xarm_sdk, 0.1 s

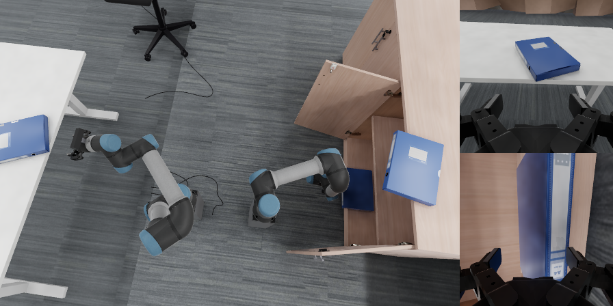R 308 -861 134, 0 -95 -30, -1 30 -95, 85. L 114 735 967, 3 88 -47, 100 0 5, 85. Camera -249 -66 2183, 33 4 -94, 13 -99 0
right.set_servo_cartesian([307.7, -861.2, 133.6, -107.7, -0.5, 179.9])
right.set_gripper_position(847)
left.set_servo_cartesian([114.1, 735.2, 966.6, 174.5, -61.6, 94.6])
left.set_gripper_position(848)

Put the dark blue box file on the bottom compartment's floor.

right.set_servo_cartesian([307.5, -902.5, 145.0, -110.3, -0.2, 179.9])
right.set_gripper_position(848)
left.set_servo_cartesian([86.6, 732.0, 967.5, 179.9, -62.0, 92.3])
left.set_gripper_position(850)
